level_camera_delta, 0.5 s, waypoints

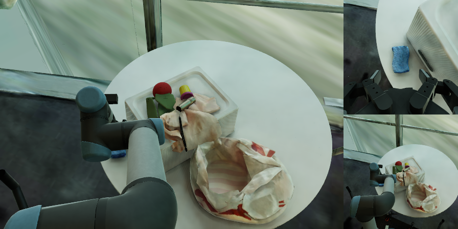R -217 883 568, 0 97 25, 100 0 2, 85. Camera 1034, 0 81 59, 100 0 0

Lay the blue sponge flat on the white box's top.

R503589504
